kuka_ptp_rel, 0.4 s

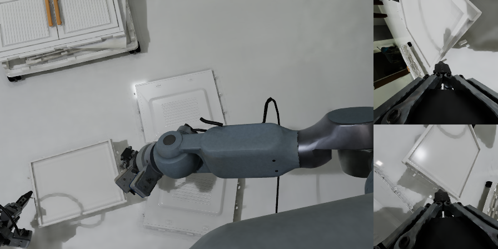R joints -25 78 -62 78 -26 -22 -33, 325 191 72, 17 50 -85, 69 56 46, 0. L joints 44 -19 67 -67 39 -1 -43, 303 436 70, 65 -43 -63, -40 51 -76, 0. Camera 107 59 1182, 26 -5 -96, -20 -98 0

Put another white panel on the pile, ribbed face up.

R: PTP_REL {A1 -7.44, A2 -13.10, A3 9.44, A4 12.31, A5 12.95, A6 -0.68, A7 1.84}
L: PTP_REL {A1 -6.41, A2 5.87, A3 -0.50, A4 -10.00, A5 -0.58, A6 -16.70, A7 11.93}
